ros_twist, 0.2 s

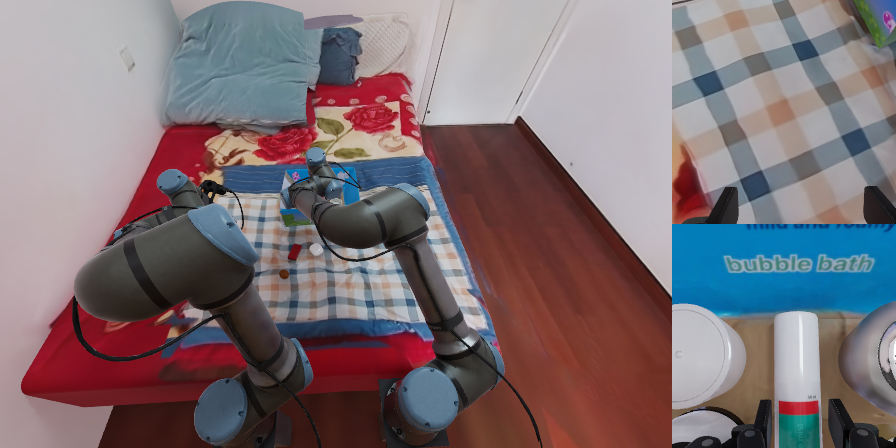R 848 13 70, 30 -1 -95, -1 -100 1, 41. L 601 370 194, 29 -12 -95, -39 -92 -1, 82. Camera -95 -42 987, 65 -1 -76, -5 -100 -3

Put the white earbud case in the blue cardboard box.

right_twist: {linear: {x: -0.053, y: 0.003, z: 0.244}, angular: {x: -0.01, y: -0.02, z: 0.09}}
right_gripper: {position: 0.044}
left_twist: {linear: {x: 0.000, y: 0.000, z: 0.000}, angular: {x: 0.00, y: 0.00, z: 0.00}}
left_gripper: {position: 0.083}
